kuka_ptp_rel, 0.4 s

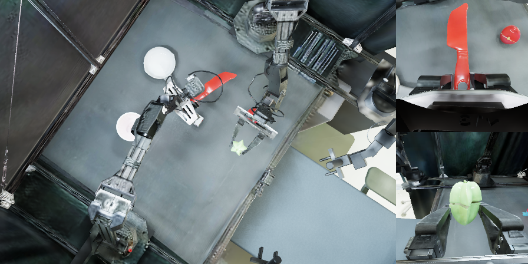R joints 36 4 42 -131 53 149, -166 -16 204, 1 100 -8, 100 -1 1, 39. L joints 12 21 -3 -30 45 47, 42 -80 121, -27 -52 -81, -93 35 8, 23. Camera -99 117 1417, 5 -9 -99, -83 -55 0

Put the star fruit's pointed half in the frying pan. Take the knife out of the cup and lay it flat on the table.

R: GRIP(0.0)
L: PTP_REL {A1 -1.84, A2 9.32, A3 -9.75, A4 -2.84, A5 -1.25, A6 7.24}
L: GRIP(0.0)
